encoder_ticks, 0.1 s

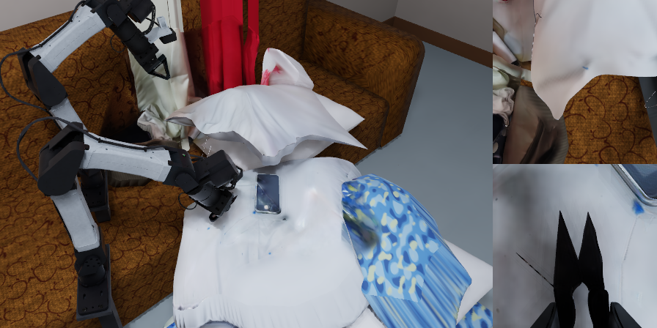R joints 3 88 60 -35 -19 -30, 354 -101 262, 40 35 -84, 62 -78 -3, 27. L joints 28 77 99 -83 7 11, 256 293 465, 48 13 -87, 27 -96 1, 98. Camera 219 -908 1144, 18 72 -67, 97 -24 0
2083,3044,2726,1645,1827,1704,27,2372,2922,3177,1101,2124,2176,98

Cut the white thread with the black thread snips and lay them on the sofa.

2079,3029,2749,1604,1829,1727,26,2372,2922,3177,1101,2124,2176,98
